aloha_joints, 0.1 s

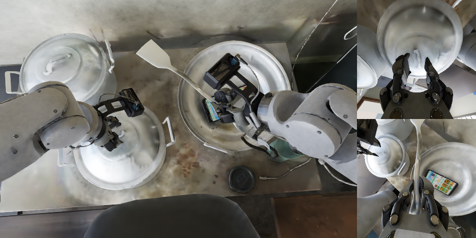R joints -96 39 127 -120 46 4 43, 400 -120 313, 45 52 -73, 68 -73 -10, 12. L joints 114 52 -132 -113 -35 -12 -60, 364 146 209, 9 -16 -98, -88 -48 -1, 36. Camera 190 -16 837, 32 -2 -95, -7 -100 0
[1.983, 0.909, -2.307, -1.972, -0.604, -0.209, -1.042, 0.30, -1.678, 0.682, 2.221, -2.099, 0.806, 0.071, 0.744, 0.10]

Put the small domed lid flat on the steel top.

[1.998, 0.914, -2.302, -1.977, -0.595, -0.203, -1.028, 0.26, -1.678, 0.682, 2.221, -2.099, 0.806, 0.071, 0.744, 0.00]
